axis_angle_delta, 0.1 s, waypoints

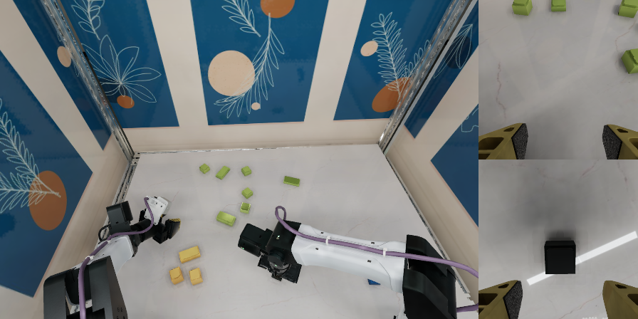R 197 -28 75, 18 -11 -98, -43 -90 2, 56. L 366 315 81, 68 -47 -56, -57 -82 1, 55. Camera -56 76 814, 68 0 -74, -2 -100 -3

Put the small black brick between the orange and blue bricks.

right position: 0.1 0.1 1.0; rotation: 0.84 -0.34 0.43 1.2; gripper: 5.6
left position: -0.1 -0.1 0.0; rotation: 0.66 0.72 0.22 0.3; gripper: 5.6
